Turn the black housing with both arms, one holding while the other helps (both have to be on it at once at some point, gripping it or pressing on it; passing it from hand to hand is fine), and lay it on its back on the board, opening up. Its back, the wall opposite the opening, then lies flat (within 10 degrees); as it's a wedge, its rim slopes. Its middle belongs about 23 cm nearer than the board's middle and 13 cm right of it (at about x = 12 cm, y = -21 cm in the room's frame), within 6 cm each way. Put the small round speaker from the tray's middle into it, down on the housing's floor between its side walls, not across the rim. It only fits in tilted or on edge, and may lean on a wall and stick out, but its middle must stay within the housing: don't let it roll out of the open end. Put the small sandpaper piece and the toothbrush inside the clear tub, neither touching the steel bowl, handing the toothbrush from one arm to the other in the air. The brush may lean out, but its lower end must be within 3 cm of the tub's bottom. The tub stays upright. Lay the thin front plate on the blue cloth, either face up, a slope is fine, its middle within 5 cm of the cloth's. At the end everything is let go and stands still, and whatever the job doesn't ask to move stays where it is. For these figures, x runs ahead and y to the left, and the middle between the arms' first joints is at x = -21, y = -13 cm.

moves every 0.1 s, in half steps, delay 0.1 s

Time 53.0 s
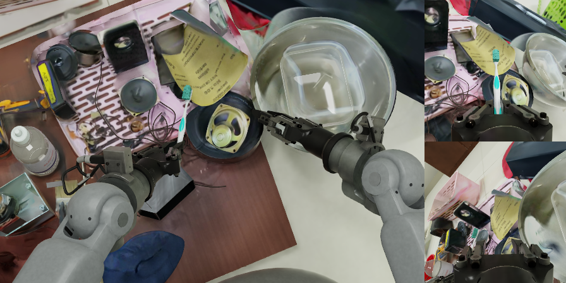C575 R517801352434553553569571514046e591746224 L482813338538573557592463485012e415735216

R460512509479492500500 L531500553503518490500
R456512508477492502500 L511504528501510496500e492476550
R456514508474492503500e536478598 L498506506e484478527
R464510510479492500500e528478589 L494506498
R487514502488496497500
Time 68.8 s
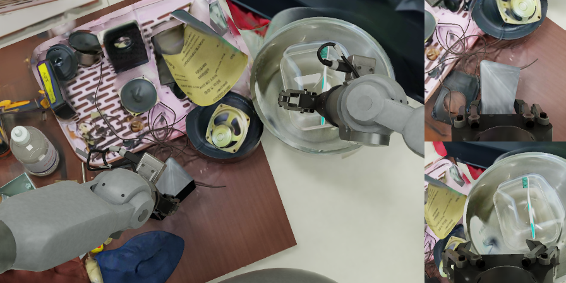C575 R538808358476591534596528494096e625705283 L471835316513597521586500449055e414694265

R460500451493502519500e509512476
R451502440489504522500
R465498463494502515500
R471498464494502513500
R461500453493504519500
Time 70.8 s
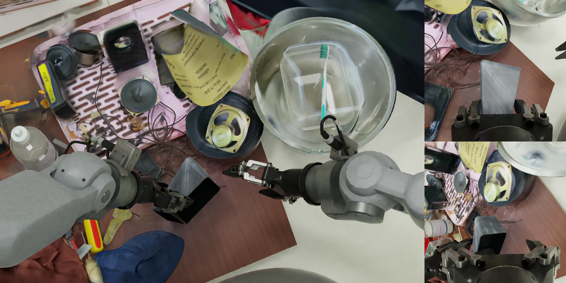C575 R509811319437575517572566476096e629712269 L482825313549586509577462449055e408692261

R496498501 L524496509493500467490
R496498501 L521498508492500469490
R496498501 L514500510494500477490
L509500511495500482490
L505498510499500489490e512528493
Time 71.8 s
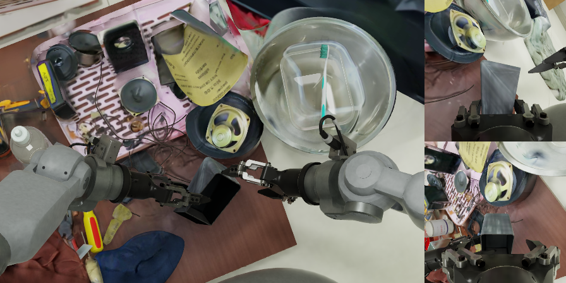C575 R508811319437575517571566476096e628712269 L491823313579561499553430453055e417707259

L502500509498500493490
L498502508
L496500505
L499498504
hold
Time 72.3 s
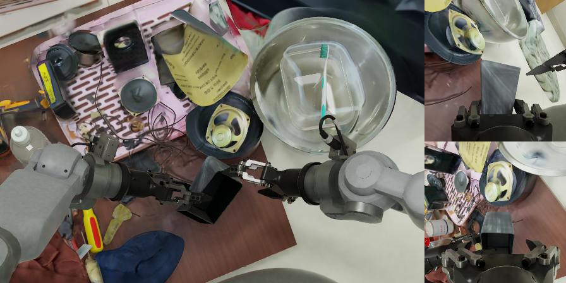C575 R508811319437575517571566476096e628713269 L492823314581558498551427454055e420710259

hold
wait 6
R484518504
R471534508
R466540503
R480526498
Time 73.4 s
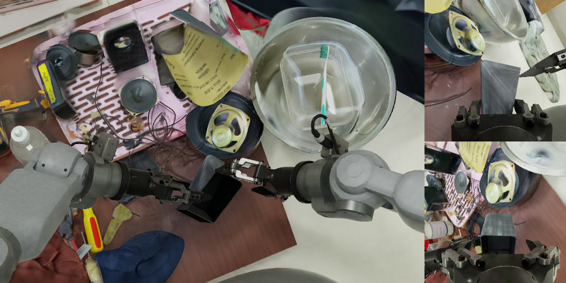C575 R505815321436575518571566476096e625716269 L492823314581558498551428454055e420710259

R485520500
R487520502
R485522500
R488518499
R490516499
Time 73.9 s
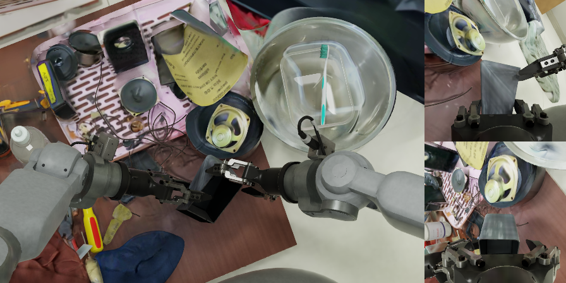C575 R500820322436575518571566476096e620721270 L492823314581558498551428454055e420710259

R490512499
R492512500
R492512500
R492512500
R494508498
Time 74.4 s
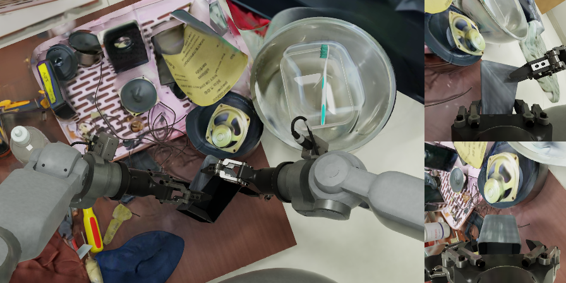C575 R498822322437575518571566476096e618723270 L492823314581558498551428454055e420710259

R499504498500500500460
R501504498500500500460
R501502498500500500463
R501502498500500500481
R501502496500500500481
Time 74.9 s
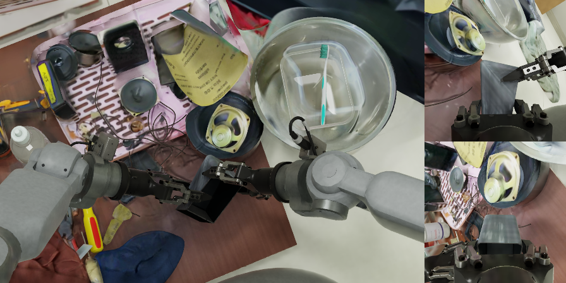C575 R498823323437575518571566476070e617724270 L492823314581558498551428454055e420710259

R501502496500500500481
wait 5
L500500500500500500527
L500500500500500500527
L500500500500500500522
L500500500500500500507
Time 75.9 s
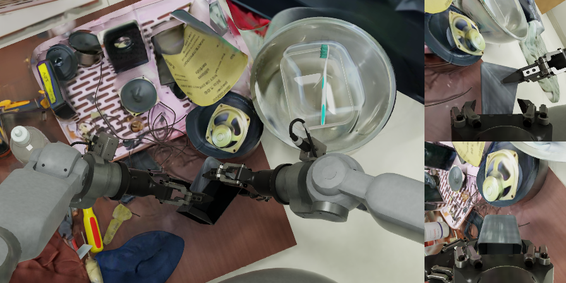C575 R498823322437575518571566476070e617724270 L492823314581558498551427454077e419710259

hold
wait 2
L475486501501502502500
L448472501503502505500
L430466505504504507500
L457482498502504507500
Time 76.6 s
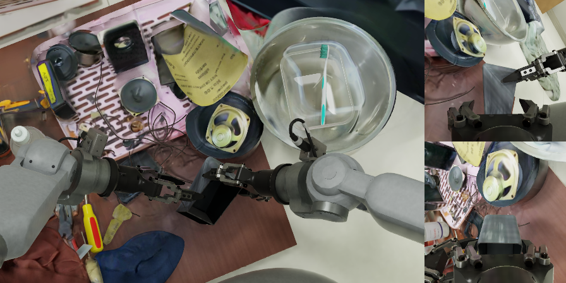C575 R498823322437575518571566476070e617724270 L485819315580560499552429452080e416706259

L463496500506510514500
L449510502511516526500e482470503
R506508495490508493490 L435508515514518531500e480462505
R510516488477514485490 L439504516514518531500
R504516487475518485490 L442504512514520531500
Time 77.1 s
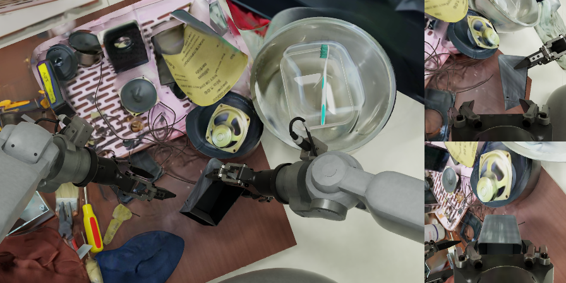C575 R500825321441579515573561469070e617725270 L471819317566575496559445440080e410697260

R502514486476518483490 L437508509514520531500
R503516482474518482490 L435510508514520531500
R502514486473520484490 L437508509514520531500
R504520485473520484490 L437506509514520531500
R504520485474518482490 L440508507514520531500e490476499
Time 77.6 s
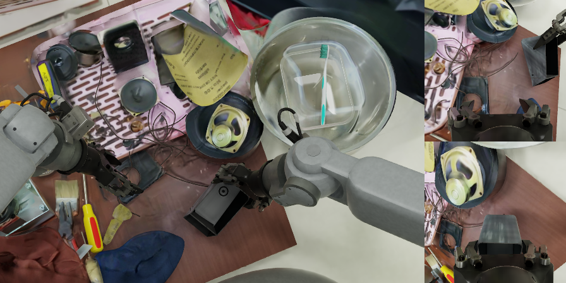C575 R503830316456590504574538445070e610729272 L454821321541591498559472424080e409687264

R505520483474518482490 L440508507513520533500e492480500
R504518485473520484490e455530497 L443506511514518531500
R507520483474520482490e452532494 L442518512514518529460
R503518484475518485490 L444532507511518528460
R497512489484512491490 L465524498505512518460
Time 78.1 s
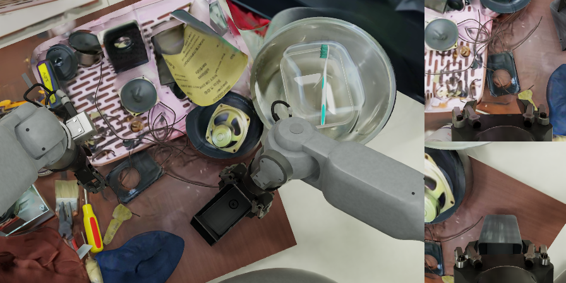C575 R507835312472595488568511427070e601734274 L438824325514599506549498413060e408682265

R497506497493506496490 L485530500502504507463
R497504495 L490538499501502504474
R497502497 L492540498501502504486
R497502497e495510488 L493530502
R497502495e494510486 L491526502
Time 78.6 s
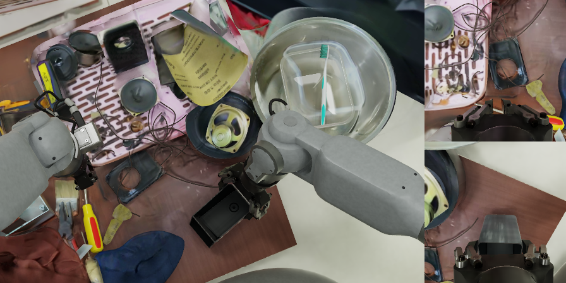C575 R507836311474595485565506425070e597736274 L436831325508599507545503411014e412687266

R496502493 L492522500e502524492
R497502495 L494518498e498522491
R497502495 L498514501
R497502495 L496512501
R499502496 L498512501
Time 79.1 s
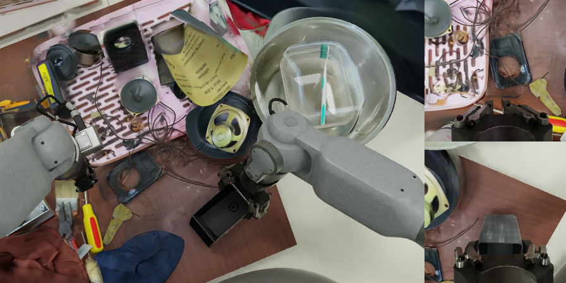C575 R507836311474595485565506424070e597737273 L435836325507599507545503411014e413692265

R499502496 L500514500502502501500
R499502496 L500510500
R499502496 L498504501
R499502496
hold
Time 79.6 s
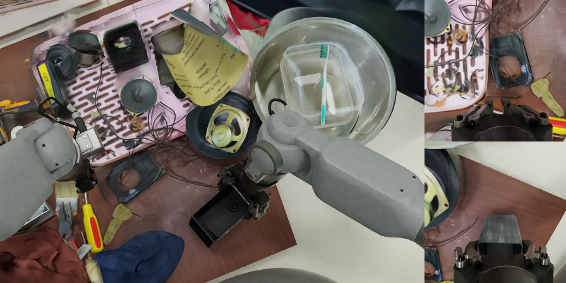C575 R507836311474595484565506424070e596737273 L435838325507599508545504411014e414693265

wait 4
R500504500
R500508500
R500510500
R500512500
R498512499
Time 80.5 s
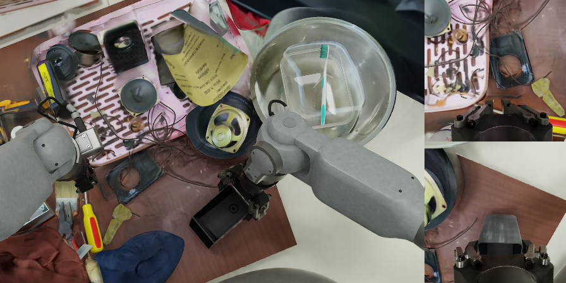C575 R507837311474595484565505424070e596737273 L435838325507599508545504411014e414693265

R498512499
R498510499
R500510500
R500510500
R500500500
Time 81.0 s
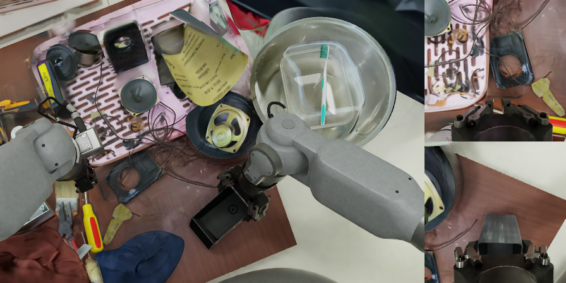C575 R507839311473595484565506424070e595738273 L435838325507599508545504411014e414693265

R500500500
hold
hold
R500500500500500500519
R500500500500500500519
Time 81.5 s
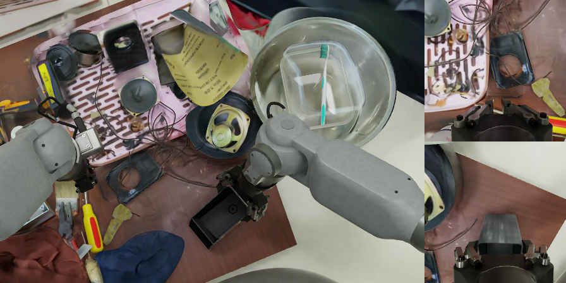C575 R506839311474595484565505424071e595738273 L435838325507599508545504411014e414693265

R500500500500500500516
R500500500500500500506
hold
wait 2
R508470507
R517440513
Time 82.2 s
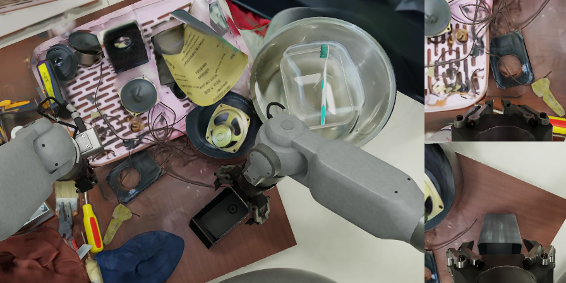C575 R507839310474595484565505424088e596737273 L435838325507599508545504411014e414693265

R526424524
R532424526
R556430535
R577434543e556466495
R581448544e552470492
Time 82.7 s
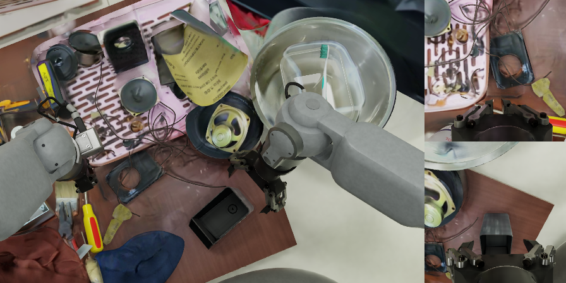C575 R515822315473595483565505425088e604732274 L435838325507599508545504411014e414693265

R567458534
R558466529
R542478520
R535482516
R532482511
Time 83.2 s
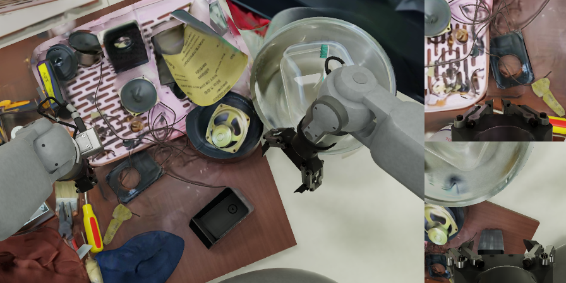C575 R529813322473595484565505424088e613725274 L435838325507599508545504411014e414693265

R533482516
R525486514
R522488509
R519490507
R517492507e504500493
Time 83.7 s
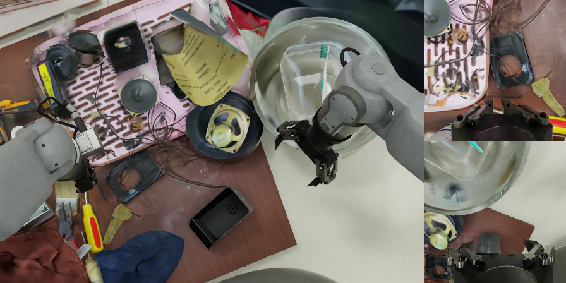C575 R535810324473595484565505424088e617722274 L435838325507599508545504411014e414693265

R513492506e504502493
R509492505
R509492505
R512494503
R507496504
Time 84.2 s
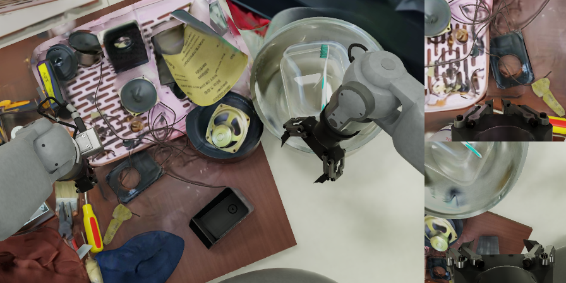C575 R537809326473595484565505424088e618722273 L435838325507599508545504411014e414693265

R504498501
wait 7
L506506493500492500500
L510514486500486500500
L516516482498488499500
L512518487498492499500
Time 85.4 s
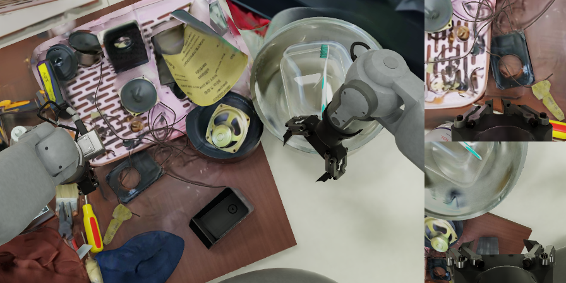C575 R538808326474595484565505424088e618722273 L435840324506599509550505413014e414695264

L510518495501494498500
L507518496500494500500
L502518499
L503520503
L501516502
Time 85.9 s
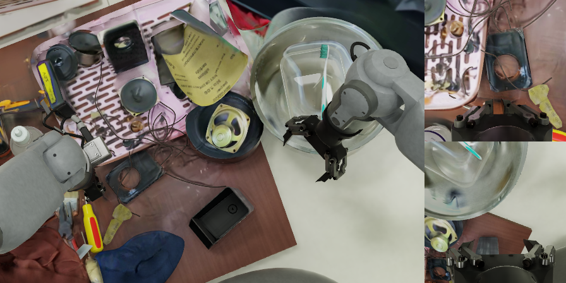C575 R538808326474595484565505424088e618722273 L437844323506599509553504415014e415698264

L501514496
L501516488e500516492
L501512490
L500500500
L500500500500500500500
